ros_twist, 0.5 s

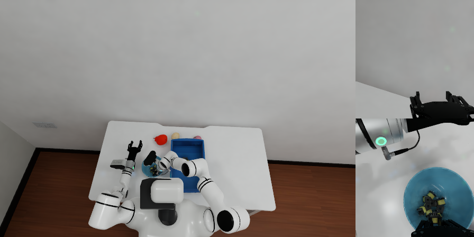R 325 123 65, 12 26 -96, 91 -41 1, 14. L 473 277 153, 100 -7 -6, -4 -93 36, 62. Camera -112 -36 1417, 53 4 -84, 8 -100 1

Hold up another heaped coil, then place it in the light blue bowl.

right_twist: {linear: {x: -0.001, y: 0.001, z: -0.001}, angular: {x: 0.01, y: 0.00, z: 0.00}}
right_gripper: {position: 0.029}
left_twist: {linear: {x: 0.000, y: 0.000, z: 0.000}, angular: {x: 0.00, y: 0.00, z: 0.00}}
left_gripper: {position: 0.062}
